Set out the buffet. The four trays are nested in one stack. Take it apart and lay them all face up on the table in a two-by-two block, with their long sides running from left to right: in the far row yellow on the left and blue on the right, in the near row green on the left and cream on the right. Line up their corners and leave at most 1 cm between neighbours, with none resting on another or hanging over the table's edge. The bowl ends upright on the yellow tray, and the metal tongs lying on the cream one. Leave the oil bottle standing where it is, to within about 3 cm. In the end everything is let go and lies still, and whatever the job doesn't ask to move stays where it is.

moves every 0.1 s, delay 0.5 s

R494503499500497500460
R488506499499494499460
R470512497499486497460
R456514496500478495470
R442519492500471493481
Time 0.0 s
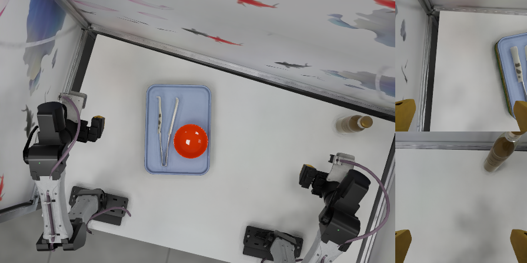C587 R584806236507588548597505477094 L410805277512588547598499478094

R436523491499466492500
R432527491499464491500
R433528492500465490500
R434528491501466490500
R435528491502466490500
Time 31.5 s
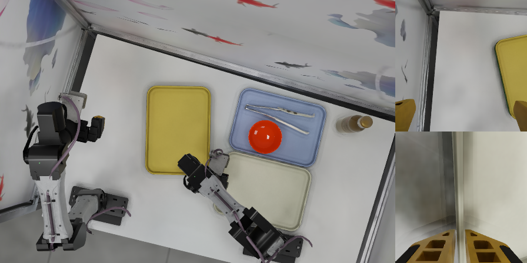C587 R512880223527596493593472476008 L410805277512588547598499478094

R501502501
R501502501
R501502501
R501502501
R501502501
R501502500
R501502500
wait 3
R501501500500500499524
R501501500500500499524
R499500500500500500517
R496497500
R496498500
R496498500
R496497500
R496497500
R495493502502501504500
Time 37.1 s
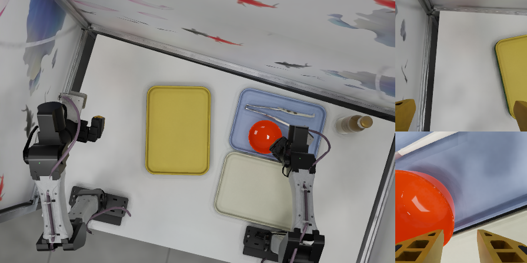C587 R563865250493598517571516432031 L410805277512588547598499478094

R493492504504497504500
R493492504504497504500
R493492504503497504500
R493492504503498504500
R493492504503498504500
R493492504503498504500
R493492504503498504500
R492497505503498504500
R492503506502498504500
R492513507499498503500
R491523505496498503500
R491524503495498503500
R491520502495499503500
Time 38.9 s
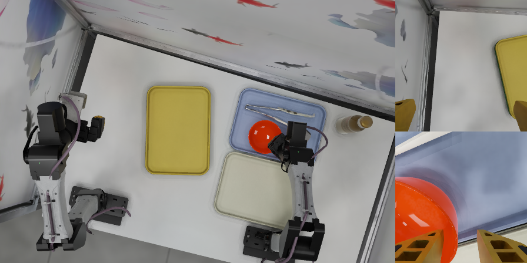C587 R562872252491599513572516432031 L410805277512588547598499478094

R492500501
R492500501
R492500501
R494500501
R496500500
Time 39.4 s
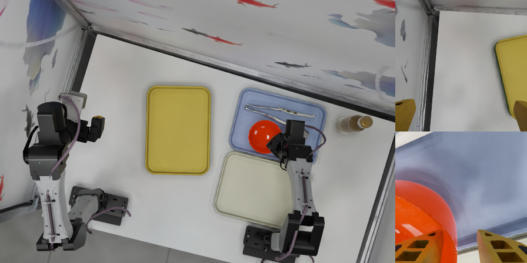C587 R561875252490599511572514432031 L410805277512588547598499478094

R497500500
R498500500
hold
hold
hold
hold
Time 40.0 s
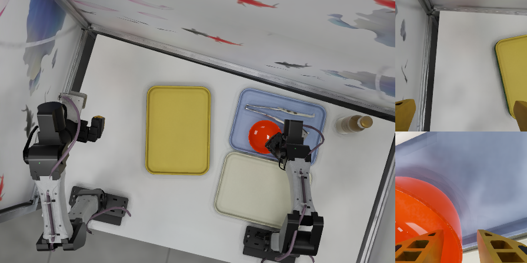C587 R560875252490599511572515432031 L410805277512588547598499478094

hold
hold
R499500500500500501470
R499500500500500501470
R500500500500500500490
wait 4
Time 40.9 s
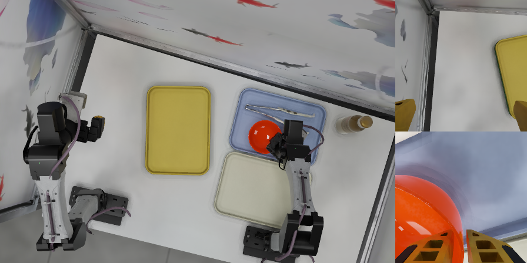C587 R560875252489599511572516432007 L410805277512588547598499478094

hold
R500495501
R500490501
R496477501
R492464503
R472457510504500500497
R455454519508500499497
R436460520508501499497
R427469517507504500497
R424477515505506499497
R424485514503508499497
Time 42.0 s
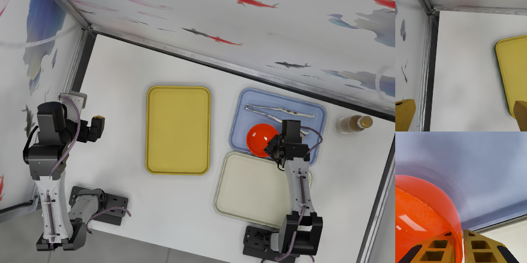C587 R557872249488599505572512432004 L410805277512588547598499478094

R426492514502508498497
R427494514502508498497
R432495515503508498497
R437497515504508499497
R449503514503507499497
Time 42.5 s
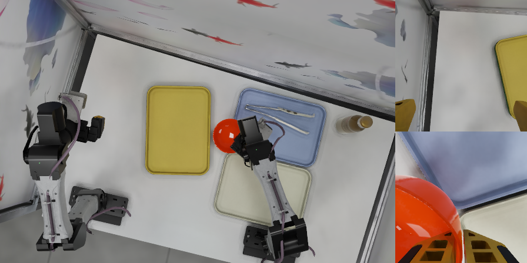C587 R526862253486599509576517438004 L410805277512588547598499478094

R457507513503506498497
R475512511503505498497
R487516510504504498497
R497511510504504499497
R502509508503503498497
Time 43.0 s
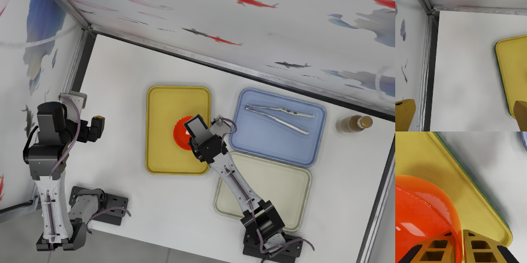C587 R494864256487599508575516436004 L410805277512588547598499478094

R505508503501502497497
R505506503501501497497
R505504503501501497497
R505503504502501497497
R505503504502501497497
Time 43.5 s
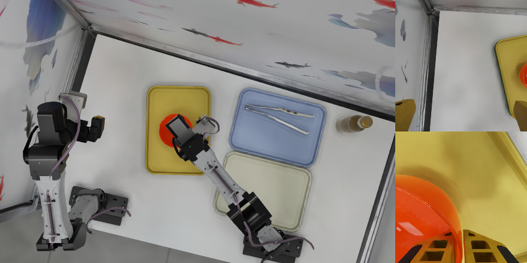C587 R484870257486599510573517433004 L410805277512588547598499478094

R505502504502501497497
R505502504502501497497
R505502504502501497497
R505502503501501497497
R504502503
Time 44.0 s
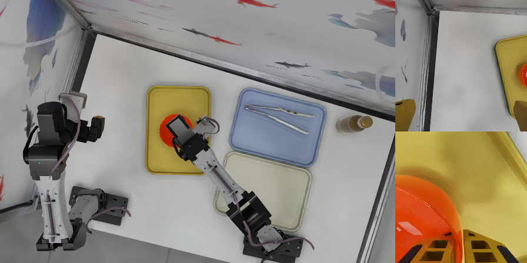C587 R484871257487599510572516433004 L410805277512588547598499478094

R504502504
R504502504
R504501504
R504501504
R504501504
R504501504
R504501504
R504501504
R504501503
R503500503
R502500503
R502500502
R502500503
R502500502
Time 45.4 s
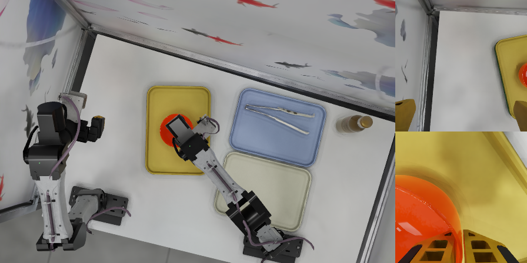C587 R484872258488599510572516433004 L410805277512588547598499478094

R502500502
R501500502501500499531
R501500502501500499531
R501500502500500500520
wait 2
R500498501
R500498501
R500498501
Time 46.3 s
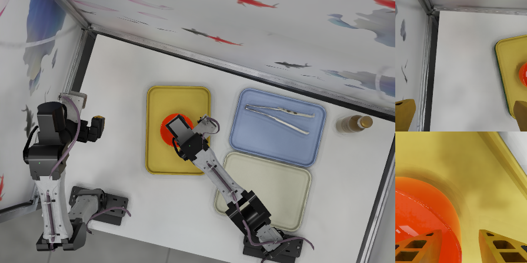C587 R485872258489599511572515432034 L410805277512588547598499478094

R500491501502500501500
R499483502503500502500
R501469503505498504500
R503455505507496506500
R516450510507486506500
R528449515506474506500
R544459520504463505500
R551467523503454504500
R552472520503447503500
R549473521504443504500
R549478520504442503500
R550485521504441502500
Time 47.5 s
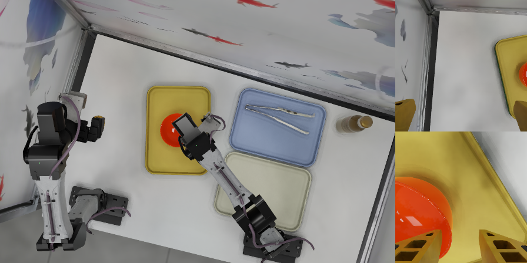C587 R492865259488599509580515442034 L410805277512588547598499478094

R552492520504441501500
R554495520503441500500
R556494520504442499500
R558493522506442499500
R559494520506442498500
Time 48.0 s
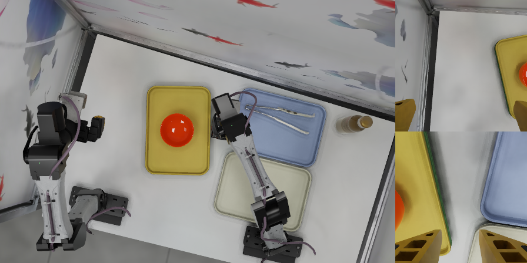C587 R517858267488599499599512494034 L410805277512588547598499478094

R559495520506443498500
R553499517506448498500
R548503515505452498500
R535511511504462499500
R524520509503471500500
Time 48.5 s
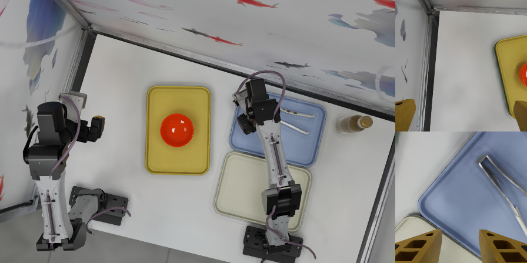C587 R540858275492599493583510555034 L410805277512588547598499478094

R513521502501481501500
R506520496498488501500
R503512496498493501500
R503506498499496501500
R503504498
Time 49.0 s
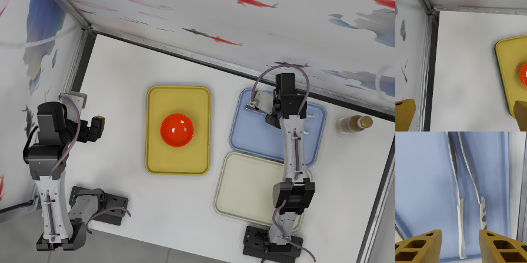C587 R559859282499600497543503590034 L410805277512588547598499478094

R502504498
R502504498
R502503498
R502503498
R502503498
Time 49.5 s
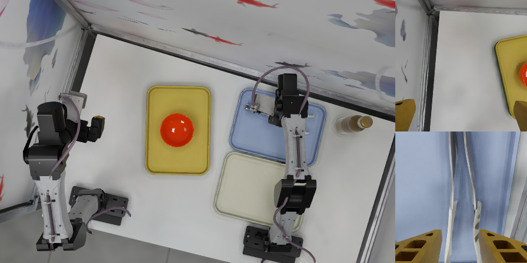C587 R561864282500600497531503595034 L410805277512588547598499478094

R502503498
R502503498
R502503498
R502503498
R502502499
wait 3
R500507502500498501540
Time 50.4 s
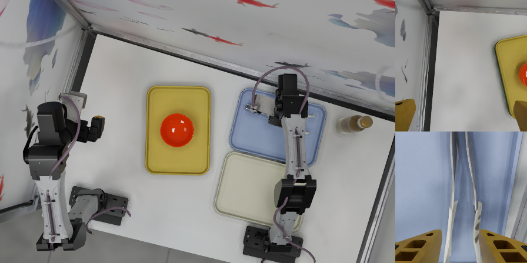C587 R561865282500600497530503595034 L410805277512588547598499478094

R501514504500495501540
R501526503499494501524
R500534501498494501505
R499534498498496501500
R499529497498498501500
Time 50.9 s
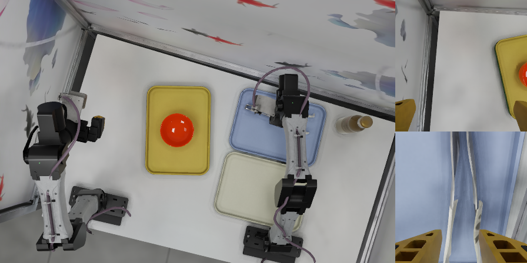C587 R562865282500600497530503595044 L410805277512588547598499478094

R499519497
R499513498
R499507499
R499504499
R499502499
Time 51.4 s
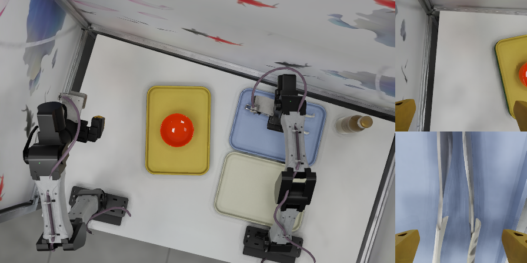C587 R562876284500600497524503597078 L410805277512588547598499478094

hold
R499502499
hold
hold
R499501500500500501460
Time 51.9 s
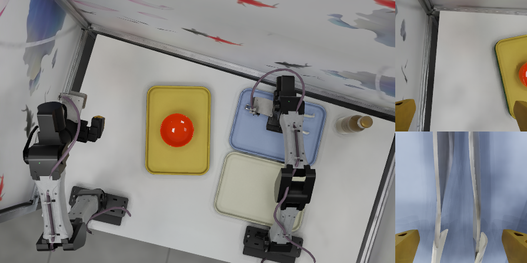C587 R562880283500600496524504597078 L410805277512588547598499478094

R499501500500500501460
R499501500500500501460
R499501499499500501461
R498500499499500501472
R498500499499500501479
R499500499499500501479
R499500500500500501479
hold
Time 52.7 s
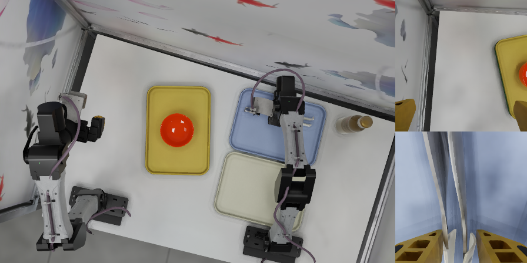C587 R562880283500600497523503597025 L410805277512588547598499478094

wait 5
R499496499
R498491499
R498480497
R497468494
R494462481503500500490
R491457469507500500490
R486457449508500499490
R483464440509501499490
R479475432507501499490
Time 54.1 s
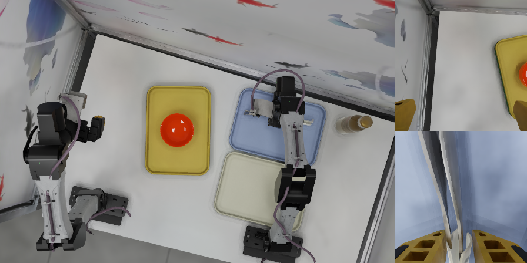C587 R562880280499600492523508597022 L410805277512588547598499478094

R477483429505501499490
R478487430505502499490
R480489433506502500490
R482494440506503500490
R484499446506503500490
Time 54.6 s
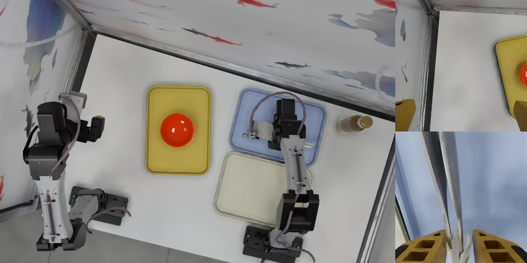C587 R559872259498600492523509597022 L410805277512588547598499478094

R486507457505503500490
R488513465505503500490
R491517481505503500490
R494519492504503500490
R496513500504503500490
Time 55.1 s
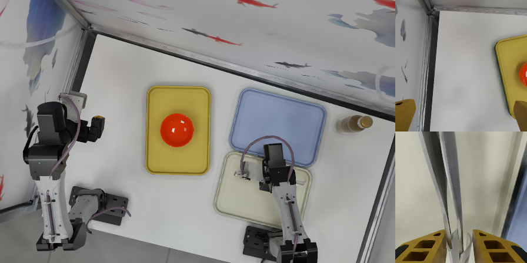C587 R552871227499600492522508597022 L410805277512588547598499478094

R497509501
R498504501
R497501501
R497501501
R498501501
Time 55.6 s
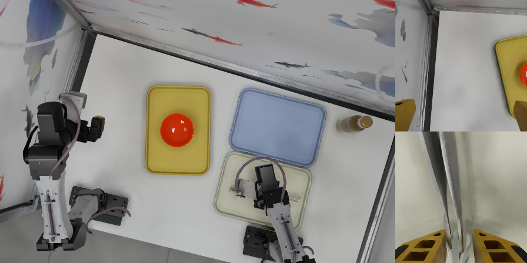C587 R549879215499600495524505597022 L410805277512588547598499478094

R498501502
R498501502
R497501501
R497501501
R498501501501501500540
R498501501501501500540
R498501502502500500540
R498499502502500500517
R498498502502500500511
R498498502
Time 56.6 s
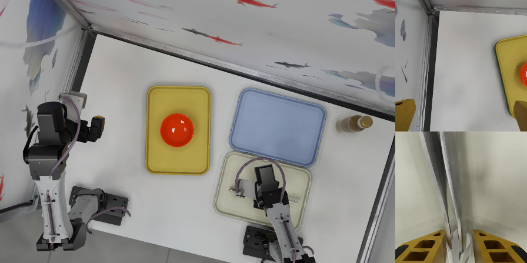C587 R549881214499600495524505597026 L410805277512588547598499478094

R498498502
R498498502
R498498502
R498498502
R498498502
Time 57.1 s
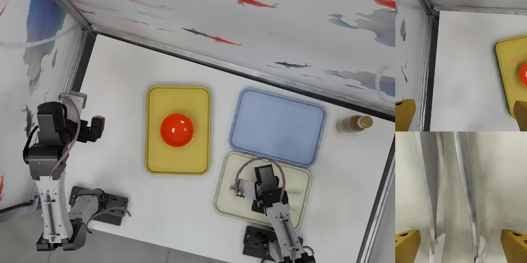C587 R549881214499600495524505597076 L410805277512588547598499478094

R498498502
R499498502
R499490502
R500483502
R496467504
R492453510504500500500
R468452519511498503500
R448459522514496505500
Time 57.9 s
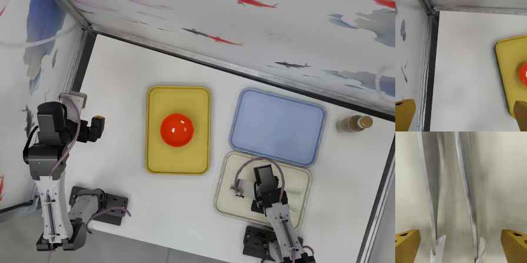C587 R549881214499600496524505597076 L410805277512588547598499478094

R430471519513496507500
R422479518513498509500
R417487518512499509500
R417490518512499509500
R419492520512498508500
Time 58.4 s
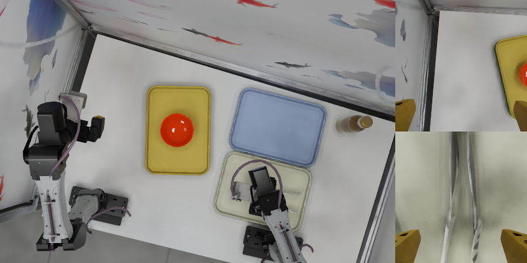C587 R542869215498600498519502598076 L410805277512588547598499478094

R421493521513498508500
R429496522512498507500
R437500521511498506500
R454507521509499503500
R466512520507500502500
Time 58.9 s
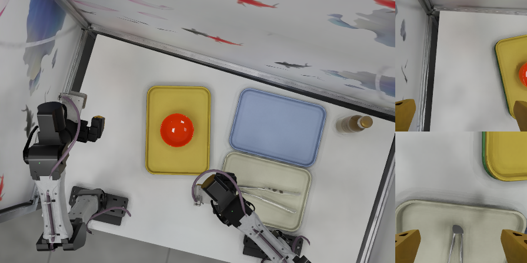C587 R508864219483598513506488599076 L410805277512588547598499478094

R480511517505501500500
R487508515504501500500
R491501512504501500500
R493497511504501500500
R494495510503501500500
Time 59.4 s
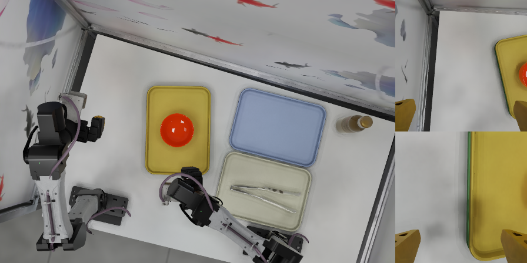C587 R481867224472593523500477597076 L410805277512588547598499478094

R494495510503501500500
R494495510503501500500
R494495509503501500500
R494495509503501500500
R494495510503501500500
